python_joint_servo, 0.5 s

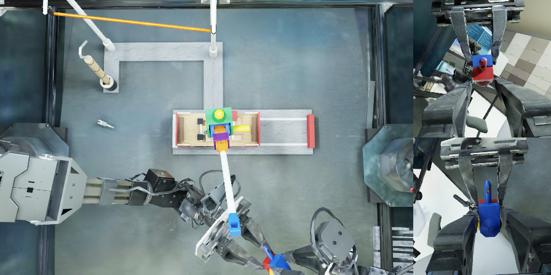R joints 43 -15 25 139 -54 -61, -182 -121 240, 5 70 -72, 55 -62 -56, 26. L joints -9 34 19 21 -78 -50, -180 -93 210, -49 -78 38, -56 62 55, 25. Camera -3 4 857, 8 2 -100, 1 -100 -2
right.servo_j([0.757, -0.261, 0.442, 2.434, -0.946, -1.060])
right.gripper.move(0.026)
left.servo_j([-0.160, 0.587, 0.329, 0.365, -1.366, -0.881])
left.gripper.move(0.025)

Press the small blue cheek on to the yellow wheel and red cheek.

right.servo_j([0.751, -0.227, 0.473, 2.355, -0.898, -0.987])
right.gripper.move(0.000)
left.servo_j([-0.146, 0.578, 0.326, 0.350, -1.365, -0.881])
left.gripper.move(0.000)
